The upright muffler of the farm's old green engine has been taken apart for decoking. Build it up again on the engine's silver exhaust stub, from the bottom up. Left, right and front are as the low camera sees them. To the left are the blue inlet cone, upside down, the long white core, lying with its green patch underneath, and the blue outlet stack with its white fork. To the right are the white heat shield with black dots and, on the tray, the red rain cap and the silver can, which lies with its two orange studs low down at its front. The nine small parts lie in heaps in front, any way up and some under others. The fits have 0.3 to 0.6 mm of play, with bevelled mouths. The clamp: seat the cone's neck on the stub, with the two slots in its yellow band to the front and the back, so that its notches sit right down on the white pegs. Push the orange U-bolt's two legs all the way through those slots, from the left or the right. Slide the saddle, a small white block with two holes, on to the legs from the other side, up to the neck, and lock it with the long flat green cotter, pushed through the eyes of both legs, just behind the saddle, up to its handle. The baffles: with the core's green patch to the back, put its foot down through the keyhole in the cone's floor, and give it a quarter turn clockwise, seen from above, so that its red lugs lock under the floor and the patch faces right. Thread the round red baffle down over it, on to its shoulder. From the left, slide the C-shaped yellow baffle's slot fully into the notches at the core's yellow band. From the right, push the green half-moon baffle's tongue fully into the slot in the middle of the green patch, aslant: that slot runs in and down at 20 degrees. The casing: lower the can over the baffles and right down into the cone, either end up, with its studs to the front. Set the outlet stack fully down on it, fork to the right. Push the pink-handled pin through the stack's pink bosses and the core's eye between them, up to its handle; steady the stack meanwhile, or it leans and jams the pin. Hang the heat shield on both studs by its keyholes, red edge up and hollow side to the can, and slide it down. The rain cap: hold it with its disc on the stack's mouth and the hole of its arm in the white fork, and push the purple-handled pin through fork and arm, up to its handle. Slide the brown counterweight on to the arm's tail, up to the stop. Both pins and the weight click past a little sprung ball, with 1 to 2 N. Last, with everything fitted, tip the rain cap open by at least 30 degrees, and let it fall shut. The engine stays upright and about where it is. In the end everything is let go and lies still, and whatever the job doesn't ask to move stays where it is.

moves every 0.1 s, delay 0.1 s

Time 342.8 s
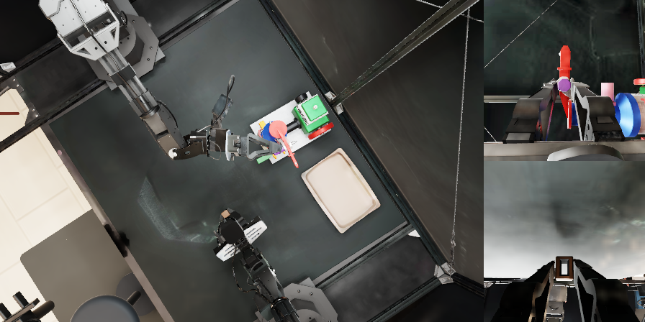C588 R489755224454564562420501440020 L524697262600500501500600497014

R541451532506514500490
R547450533506516500490
R553448530505516500490
R554448526504516500490
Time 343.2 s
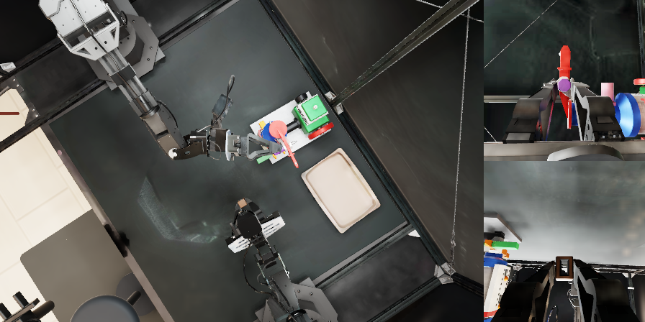C588 R502741233465560572413506452020 L524697262600500501500600497014

R555446522502514500490
R555445518501512500490
R550442515499507501490
R546440514497504503490
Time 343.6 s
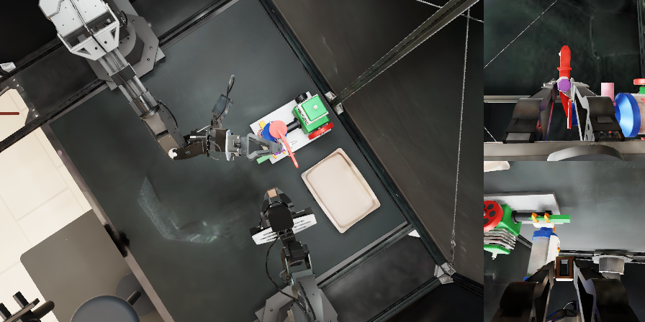C588 R520723241477560577407509465020 L524697262600500501500600497014

R533442515496497506490
R523445517496491507490
R513460515497491507490
R506474513498493506490
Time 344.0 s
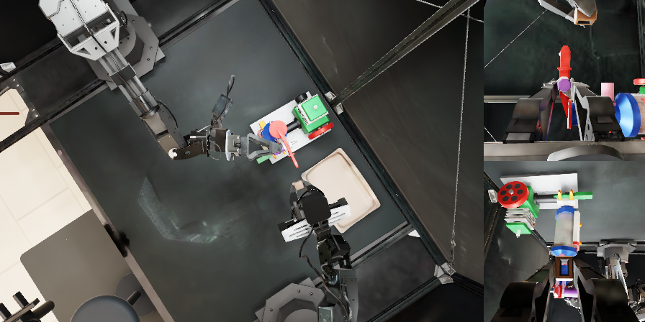C588 R533704246470563572409504459019 L524697262600500501500600497014

R501486507499496504490
R500493504499498502490
R502495503
R503496503
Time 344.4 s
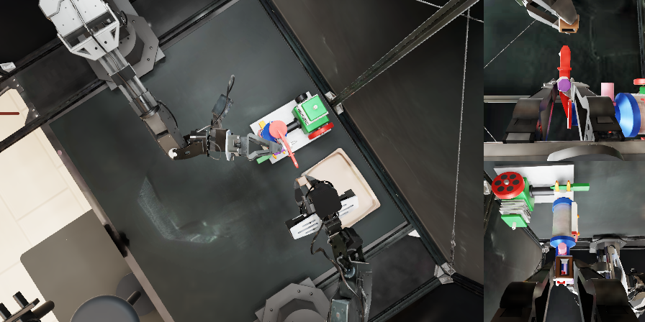C588 R532701247465563569411501454019 L524697262600500501500600497014

R503496502
R503497502
R502497501
R501498501
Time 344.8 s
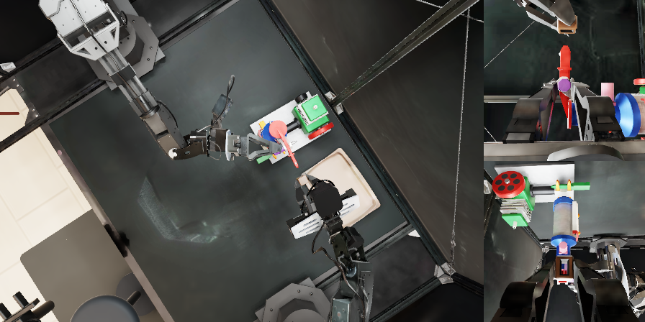C588 R533701248465563569411501455019 L524697262600500501500600497014

hold
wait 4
R499500502500501501490
R497500505
R496500506
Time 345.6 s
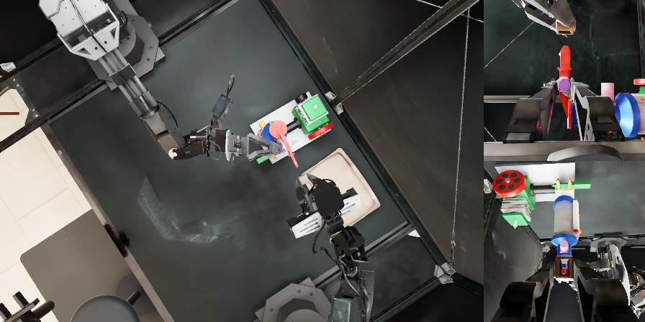C588 R533700248465562570410500455019 L524697262600500501500600497014

R496500507
R494499507
R494500506
R494500504
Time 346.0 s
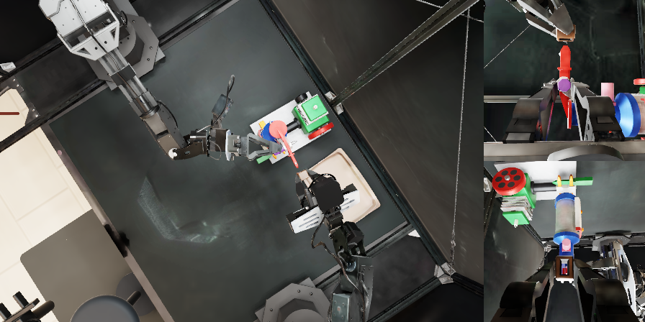C588 R532700251465562570410500456019 L524697262600500501500600497014

R496500503
R497499502
R497500500
R497500500
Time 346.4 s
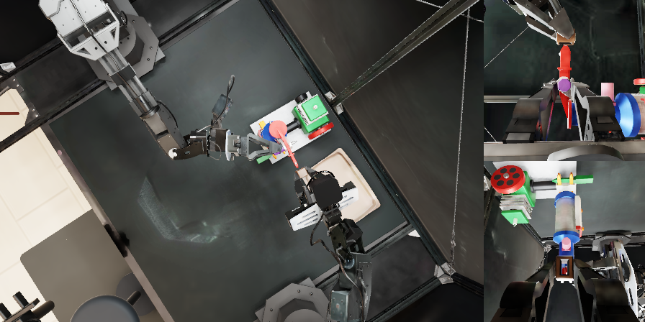C588 R532700252465562570410500456019 L524697262600500501500600497014

R497500500
R497500500
R497500500
hold
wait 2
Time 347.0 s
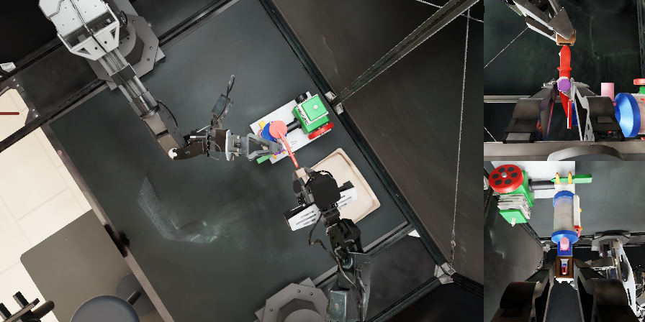C588 R531700252465562570410500456019 L524697262600500501500600497014

hold
R500499501
R499500502
R498500504
R497500505
R497500506
R496499507
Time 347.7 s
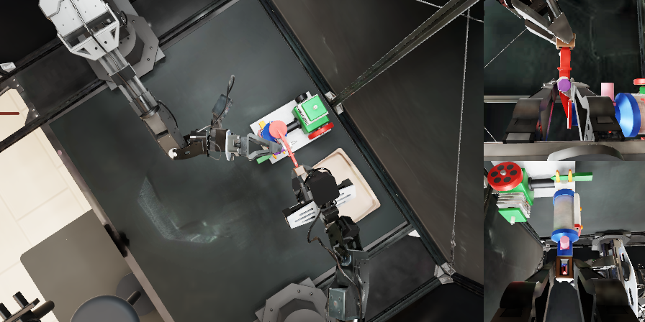C588 R531700253465562570410500456019 L524697262600500501500600497014

R497499505
R498499504
R499499502
hold
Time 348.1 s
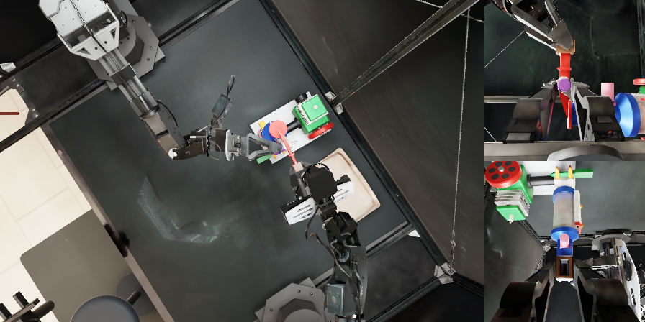C588 R530700255465562570410500456019 L524697262600500501500600497014

hold
hold
R498500503
R497500505
R496500507
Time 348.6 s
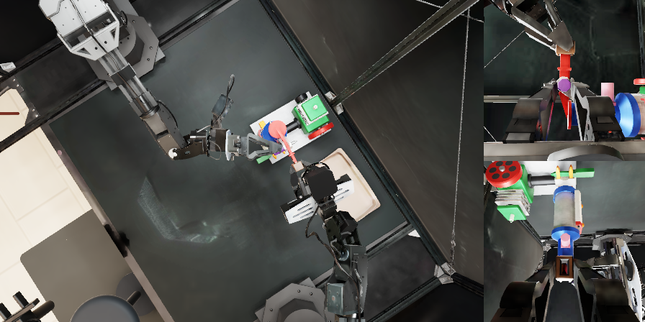C588 R530700256465562570410500456019 L524697263600500501500600497014

R495500507
R497500507
R497500507
R497499507
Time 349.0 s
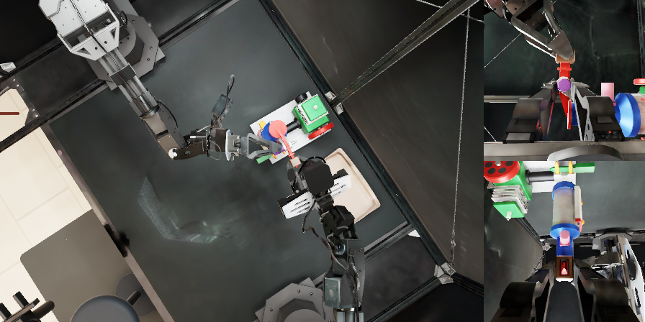C588 R528700258465562570410500456019 L524697262600500501500600497014

R497499505
R498499504
R498499503
R499499502
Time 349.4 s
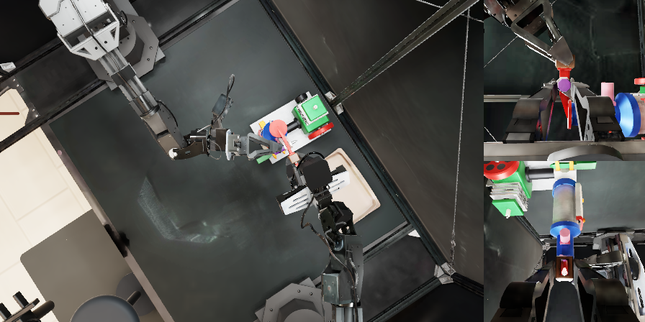C588 R528700260465562570410500456019 L525697263600500502500600497014

R498501501 L500501498
L500501498
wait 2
R498500501
hold
L499501497
R498501500 L499501498
R498501500
R498501500
R498501500 L499500498
R498501500
R498501500500500501514 L500500499500500500514
R498500500500500501514 L500501498500500500514
R498500500500500501511 L500500499500500500511
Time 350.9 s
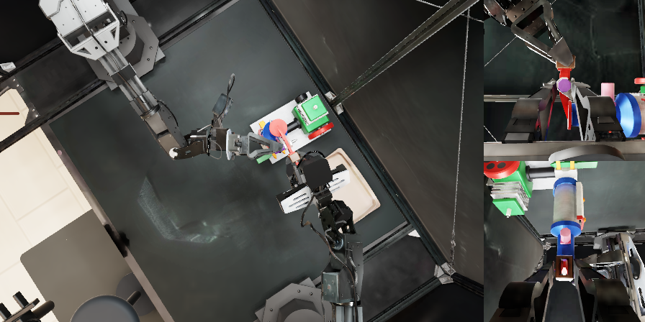C588 R527700260465562570410499456031 L524697262600500500500600497025

L502500504
R502500499 L503501506
R503500499 L503500505
R502499499 L503501505
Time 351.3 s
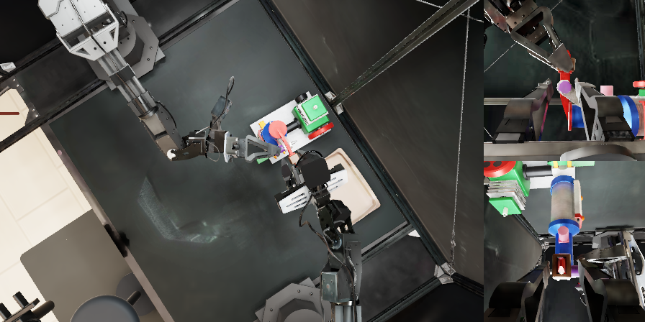C588 R527700260465562570410499456032 L524697261600500500500600497027

R502500499 L502501504
L502500503
L501499502
hold
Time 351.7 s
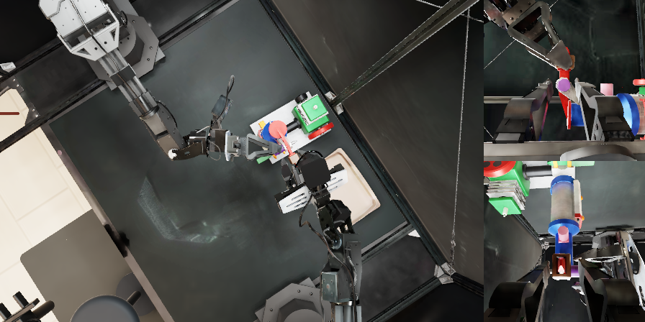C588 R527700260465562570410499456032 L524698262600500501500600497027

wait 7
R504494493 L490499498
R508489487 L480499498
R511480483499500499500 L470493488502509500500
R511475482 L465485479504517500500
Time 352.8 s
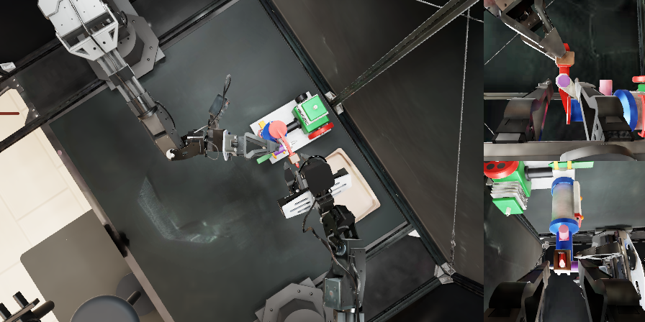C588 R529697256465563569410499456032 L520697262600500500500600497027

R507476489499499499468 L465476469510529499500
R505478495500499499468 L464471462515537498500
R502486500500499499482 L456474463521542496500
R501492502 L448480469525543495500
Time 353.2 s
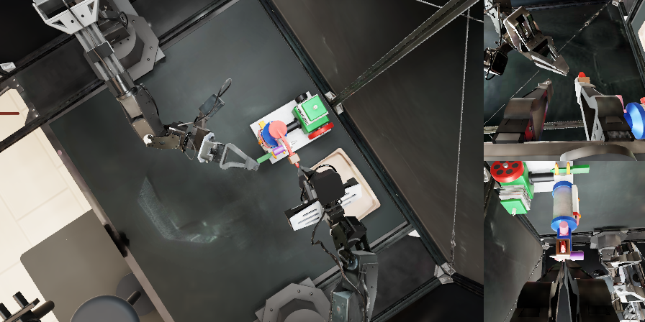C588 R531691252465565568411499455000 L507687249592500460505599512027

R501495502 L441493483529541493500
R501495503 L436503492532539492500
R501496503 L435517508535535491500
R501495503 L435526519537533490500
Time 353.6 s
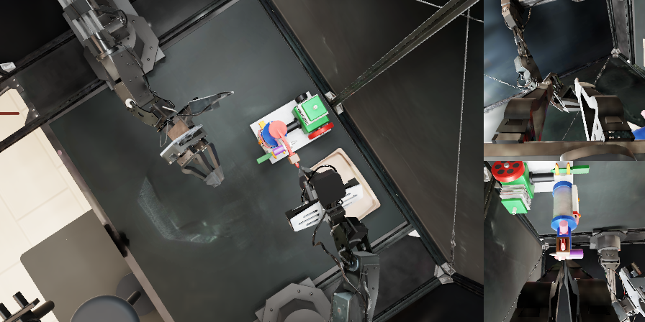C588 R531690252465565568411499455000 L485685245564514424528588539027

R500497502 L441537534539529490500
R500499502 L446544544541526490500
L456550555541521491500
L463552562541517491500
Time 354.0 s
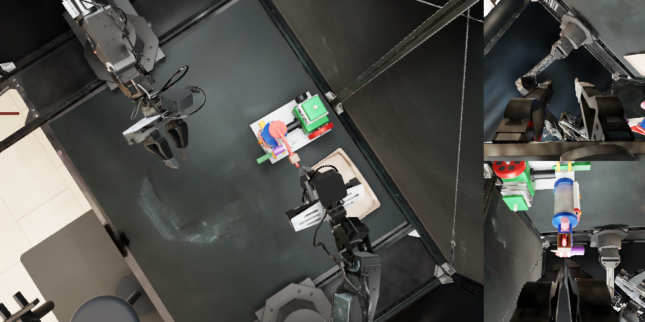C588 R531689253465564568411500455000 L465697259542543420556557560027

L471551568539513493500
L475549571538511494500
L482544571535507496500
L485539569533504498500
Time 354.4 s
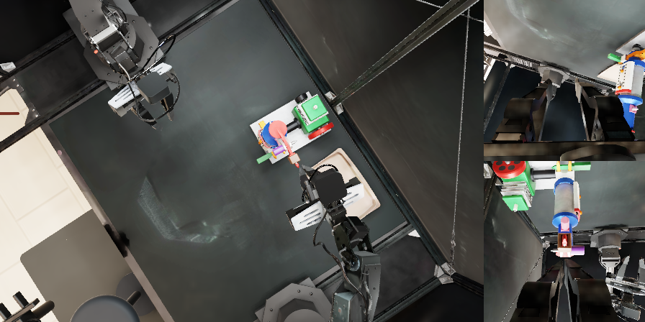C588 R531690253465564568411499455000 L457711283539570440570519568027

L490530552524502499500
L493522536517500501500
L496515517509499502500
L498511507505499502500
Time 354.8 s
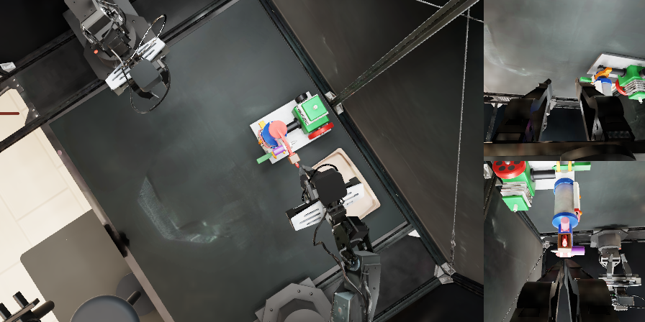C588 R531690253465564568411499455000 L455717298541580456572502570027

L498509502502499503500
L497509500502500503500
L497508500501499503500
L498508500502499503500
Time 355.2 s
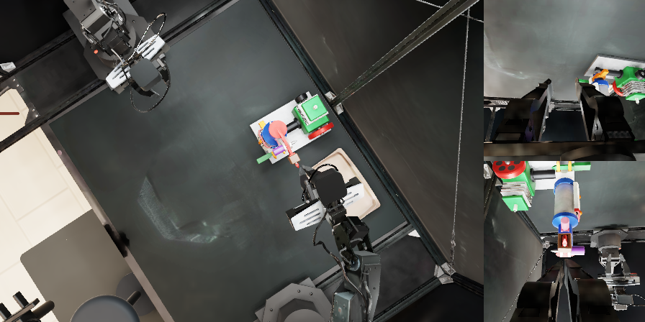C588 R531690253465564568411499455000 L455718299541581457572501570027

L498507500501500503500
L498505499
L499502499
hold
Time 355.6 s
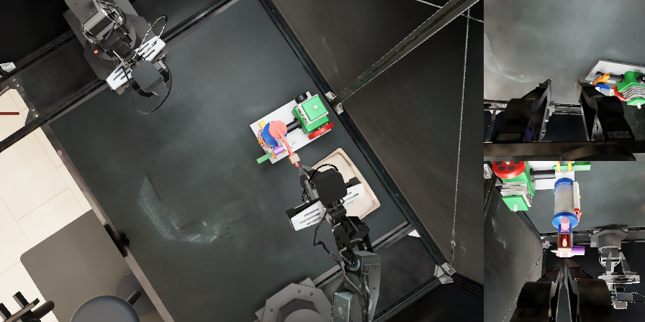C588 R531690253465564568411499455000 L454719299539582458572502570027

hold
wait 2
R498505502
R497509503
R496516504500499500500
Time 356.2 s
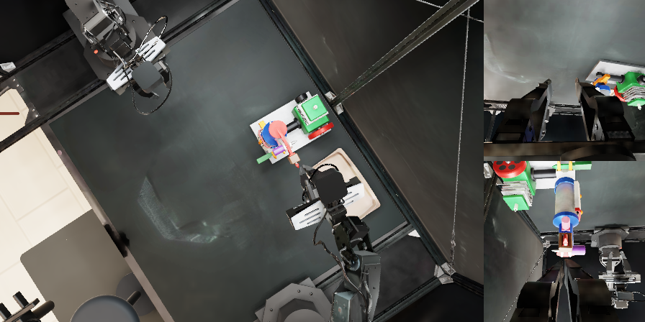C588 R531690254465564569410499455000 L454720298539582458572502570027

R495521504
R495522502
R495522501
R496521499
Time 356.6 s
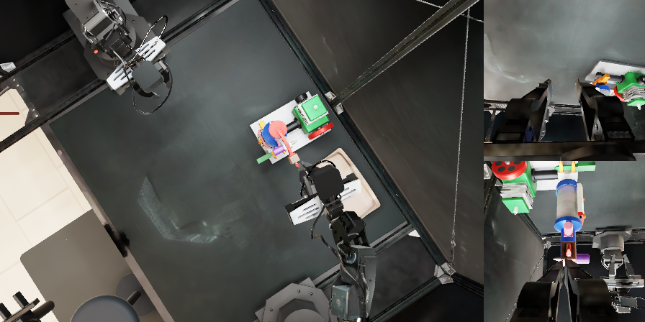C588 R531695256465563569411500455000 L454720299539582458572502570027

R496521498
R496520499
R495519499
R495516499499498500500
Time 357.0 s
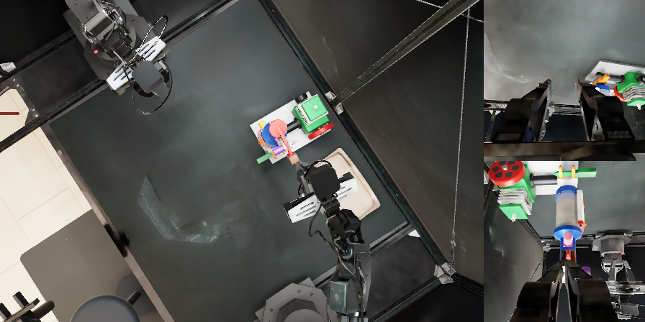C588 R531701256465563569411500455000 L454720299539582458572502570027

R494514499
R494513499
R495513500
R495511499
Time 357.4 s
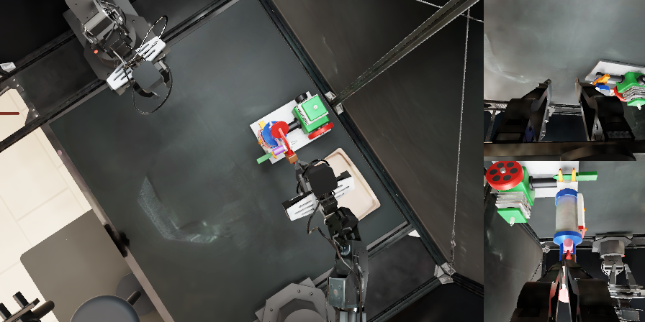C588 R531704257465563569411500455000 L454720299539582458572502570027

R495510498
R495509498
R495508497
R495507497
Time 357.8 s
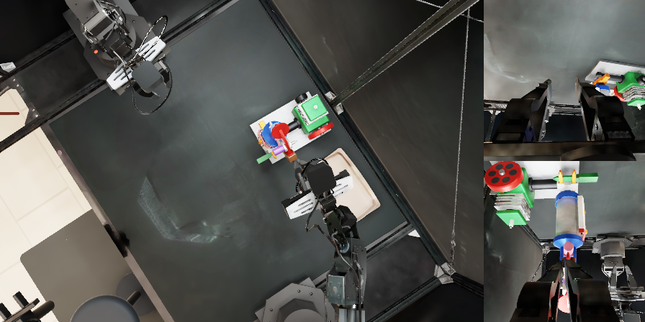C588 R531705257465563569411500455000 L454720299539582458572502570027

R495505497
R495505497
R495505497
R497504498
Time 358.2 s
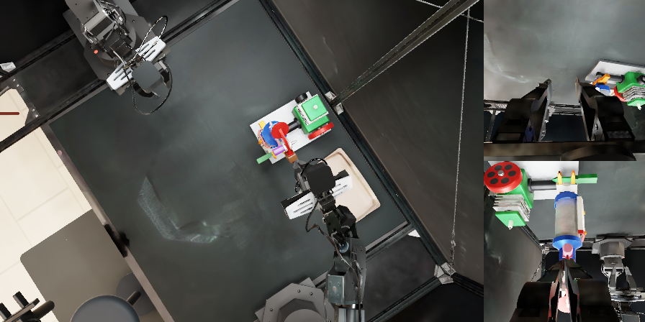C588 R530706256464563569411500454000 L454720299539582458572502570027

R498503499
hold
hold
hold
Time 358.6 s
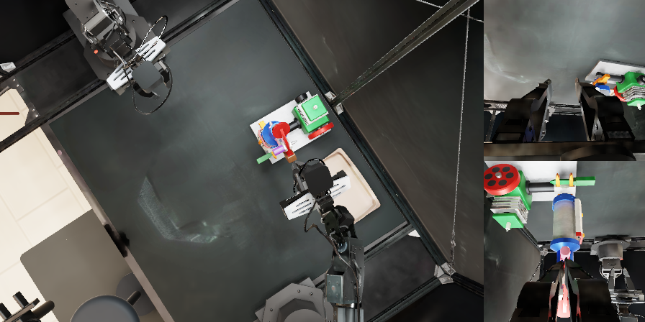C588 R530706256464564568411500454000 L454720299539582458572502570027

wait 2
R504500492
R508499485
R511497477500501500500
R513495472500501500500
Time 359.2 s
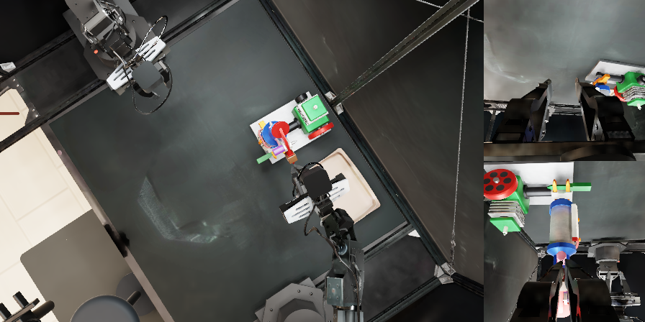C588 R530708253463565567412499452000 L454720299539582458572502570027

R497499461496499500500
R482503453493498500500
R470509442489497498540
R463513434488497497540
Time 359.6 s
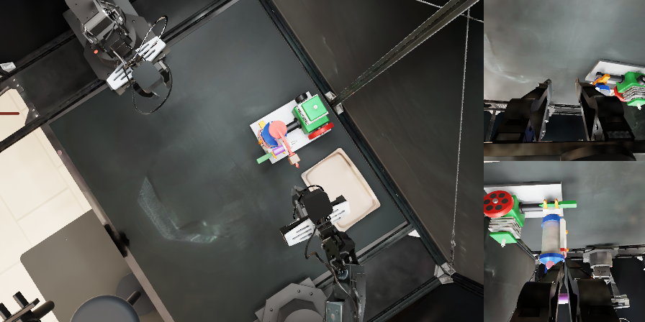C588 R526709237463570561413495452011 L454720299539582458572502570027

R470518428488499494540
R479521425489501492529
R495522432493505491516
R506522440496506490506
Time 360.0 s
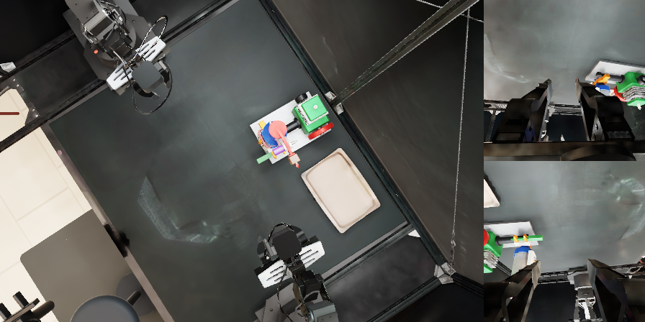C588 R516715210468580551411493454060 L454720299539582458572502570027

R511516461499506492500
R511511478501505494500
R509507492501504496500
R506504498500502497500
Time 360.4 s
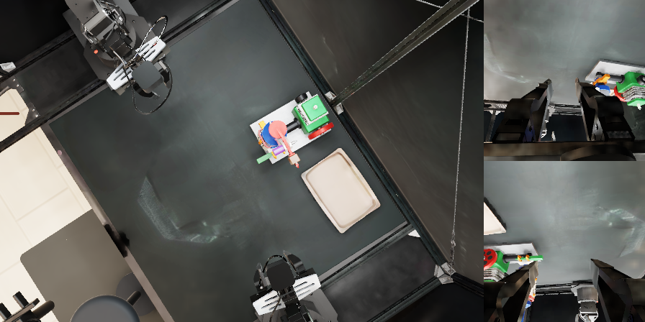C588 R518719199475581553409499459060 L454720299539582458572502570027

R504502501
R503501502
R503501502
R503501502
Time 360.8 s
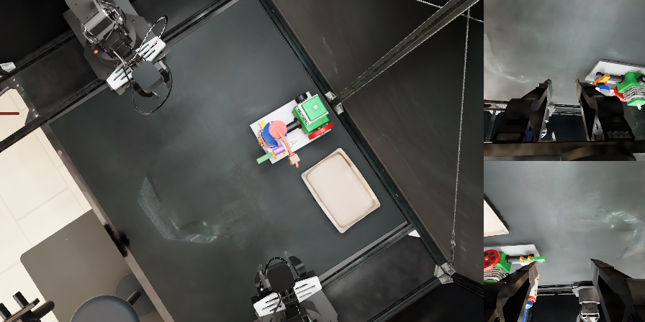C588 R518719199476582553409500459060 L454720299539582458572502570027

R502501502
R502501502
hold
hold
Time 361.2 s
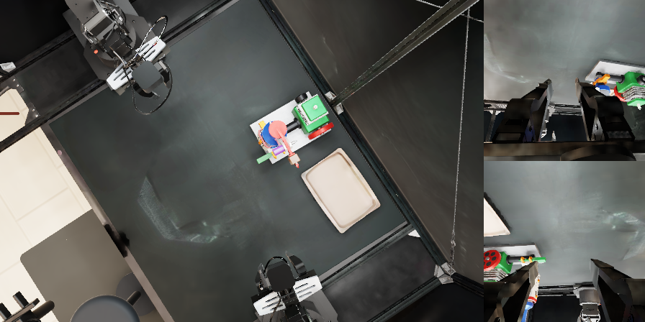C588 R519720199477582552409500460060 L454720299539582458572502570027

hold
hold
hold
hold
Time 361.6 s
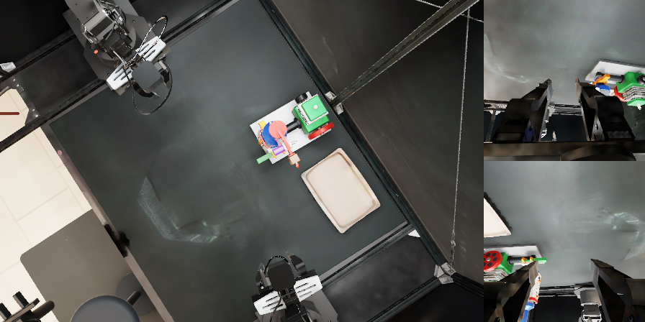C588 R519720199477582552408500460060 L454720299539582458572502570027

hold
hold
hold
hold
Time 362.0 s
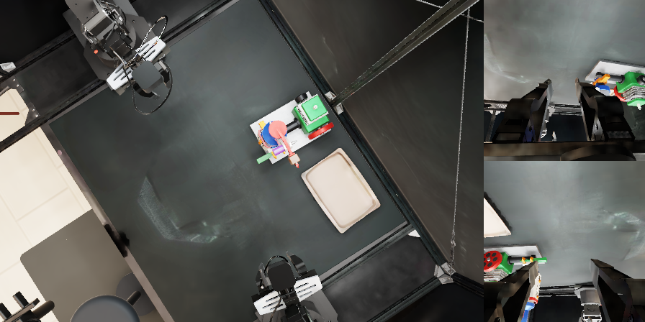C588 R519720200477582552408500460060 L454720299539582458572502570027

hold
hold
hold
hold
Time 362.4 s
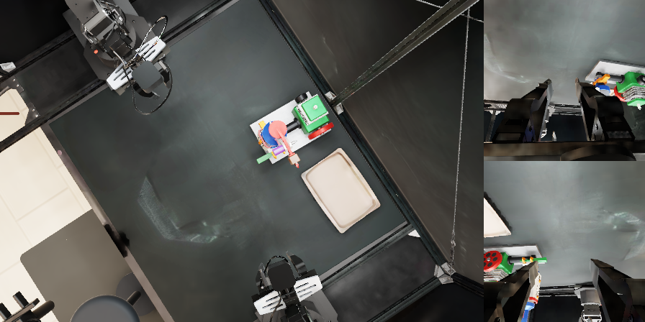C588 R519720200477582552408500460060 L454720299539582458572502570027

done
